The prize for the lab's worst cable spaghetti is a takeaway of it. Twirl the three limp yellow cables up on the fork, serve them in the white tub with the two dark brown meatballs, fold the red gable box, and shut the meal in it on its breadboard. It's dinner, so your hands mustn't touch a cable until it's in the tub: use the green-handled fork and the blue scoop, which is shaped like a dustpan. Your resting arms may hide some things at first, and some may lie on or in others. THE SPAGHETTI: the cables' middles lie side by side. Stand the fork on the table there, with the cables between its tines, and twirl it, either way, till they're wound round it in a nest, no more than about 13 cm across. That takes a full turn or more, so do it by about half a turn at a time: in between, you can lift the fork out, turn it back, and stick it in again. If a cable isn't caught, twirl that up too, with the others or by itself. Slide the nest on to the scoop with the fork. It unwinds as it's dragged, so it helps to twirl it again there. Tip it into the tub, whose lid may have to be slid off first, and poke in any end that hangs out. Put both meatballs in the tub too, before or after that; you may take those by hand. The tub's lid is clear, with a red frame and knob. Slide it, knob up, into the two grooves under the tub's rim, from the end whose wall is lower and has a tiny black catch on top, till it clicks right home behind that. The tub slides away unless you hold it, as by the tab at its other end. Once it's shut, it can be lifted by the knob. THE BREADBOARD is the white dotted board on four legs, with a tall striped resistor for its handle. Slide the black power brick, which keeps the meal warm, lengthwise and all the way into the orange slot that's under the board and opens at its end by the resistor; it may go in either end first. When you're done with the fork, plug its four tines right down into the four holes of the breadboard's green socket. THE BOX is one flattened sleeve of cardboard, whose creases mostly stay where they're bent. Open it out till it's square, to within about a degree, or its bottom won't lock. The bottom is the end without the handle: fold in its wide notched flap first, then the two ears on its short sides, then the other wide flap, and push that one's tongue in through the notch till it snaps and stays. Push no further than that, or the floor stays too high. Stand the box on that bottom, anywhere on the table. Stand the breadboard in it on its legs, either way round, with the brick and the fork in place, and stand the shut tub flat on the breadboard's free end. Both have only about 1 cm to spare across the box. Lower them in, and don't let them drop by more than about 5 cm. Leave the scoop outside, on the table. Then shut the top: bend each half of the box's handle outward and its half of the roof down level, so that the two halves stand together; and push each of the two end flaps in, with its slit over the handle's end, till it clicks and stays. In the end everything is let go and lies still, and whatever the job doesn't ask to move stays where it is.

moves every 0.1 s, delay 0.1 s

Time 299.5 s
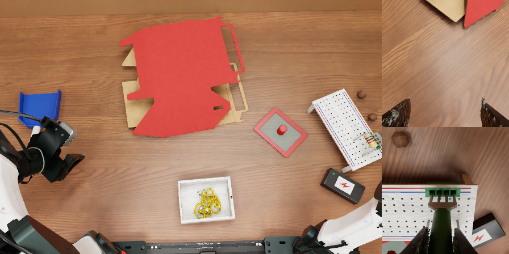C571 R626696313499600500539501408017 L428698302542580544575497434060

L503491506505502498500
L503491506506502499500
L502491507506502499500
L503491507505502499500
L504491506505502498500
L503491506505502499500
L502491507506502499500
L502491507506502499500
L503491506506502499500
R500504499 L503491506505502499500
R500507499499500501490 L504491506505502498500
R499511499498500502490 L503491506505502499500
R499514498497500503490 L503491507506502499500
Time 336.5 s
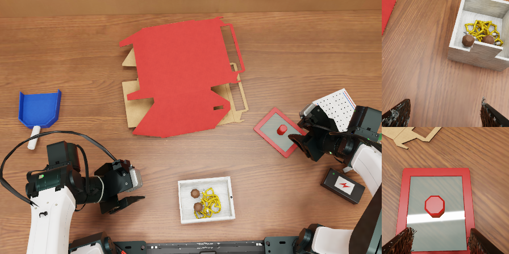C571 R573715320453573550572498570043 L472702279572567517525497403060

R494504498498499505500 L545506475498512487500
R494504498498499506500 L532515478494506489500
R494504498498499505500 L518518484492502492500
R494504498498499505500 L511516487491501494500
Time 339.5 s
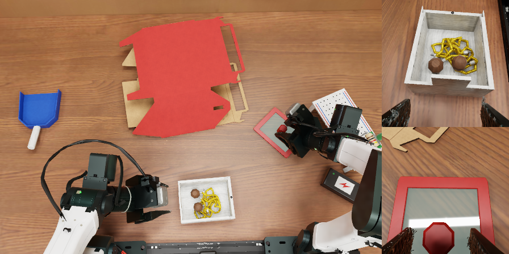C571 R566725325448571548569501572043 L487709272580560507511497401060

R497508498496502500500 L504495500502502497500
R500503499498501499500 L504495500502502497500
R502500501500501499500 L504495500502502497500
R502499501 L504495500502502497500
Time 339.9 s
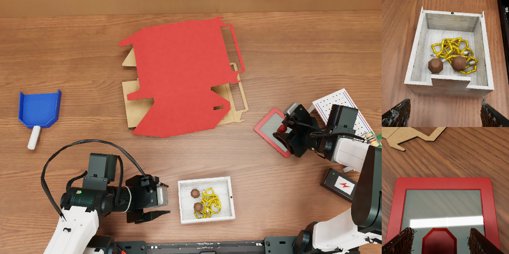C571 R566726325448571547570503572043 L487709272580560507511497401060

R502500501 L503495500502502497500
L503495500502501497500
L502496501
L502497501
L501498500
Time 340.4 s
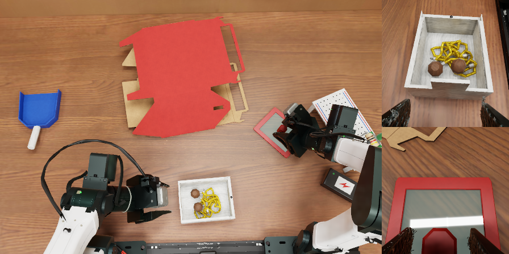C571 R566726325448571547570503572043 L487708272581559507510498401060

L501498500
L501498499
L501498499
L501498499
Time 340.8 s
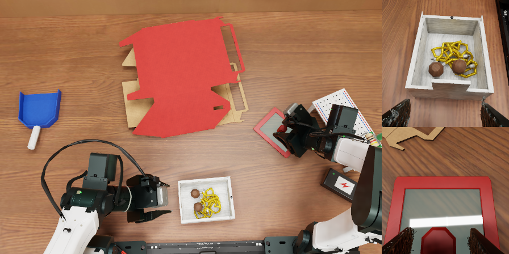C571 R566727325449572547570502572043 L487708273581558507510498400060

hold
hold
hold
hold
hold
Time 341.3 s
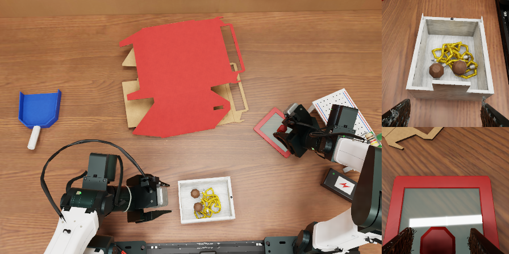C571 R566727325449572548570502572043 L487708273581558507510499400060

hold
hold
hold
L504512497497500502500
L509523494495500503500
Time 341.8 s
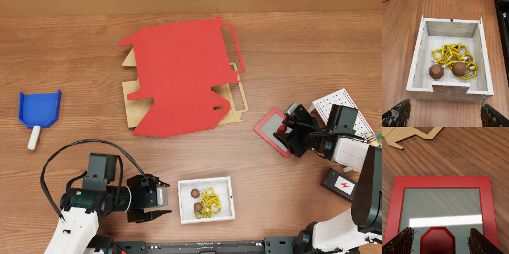C571 R566727325449572548570502572043 L488707273582557507509500400060

L512526493493499503500
L511525493491497504500
L509521496492496504500
L508518498493495504500
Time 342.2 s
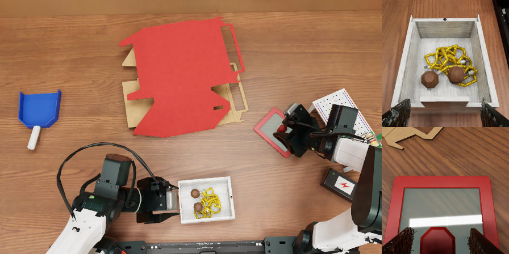C571 R566727325449572548570502571043 L493713272582557504504501400060

L503515499493495504500
L498511499494495505500
L498504502498496503500
L500498504501498500500
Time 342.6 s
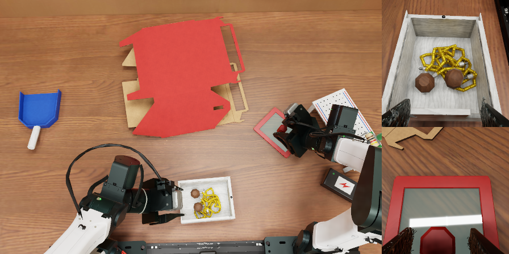C571 R566727325449572548570502571043 L495715271582558504506498400060

L500498503
L500500503
L500500503
L499501502
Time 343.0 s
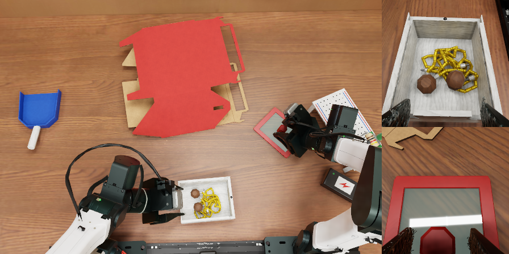C571 R566727325449572548570502571043 L496715272582557505507499400060

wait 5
R500499500500500500492 L499501501500499501492
R500499500500500500492 L500501501500500501492
R500499500500500500484 L500501501500500501484
R500499500500500500484 L499501501500499501484
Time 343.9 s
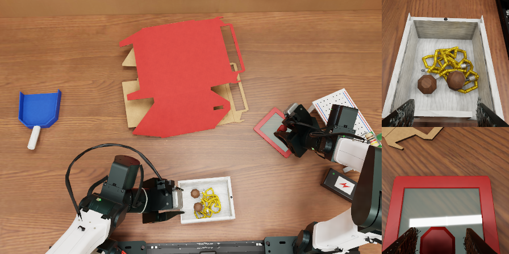C571 R566727325449572548570502571033 L496715272582557505507498400050

R500499500500500500484 L499500502501499501484
R500499501500500500486 L499501501500499501484
R500500500500500500487 L499500501500499501492
R500500500500500500492 L499501501500499501492
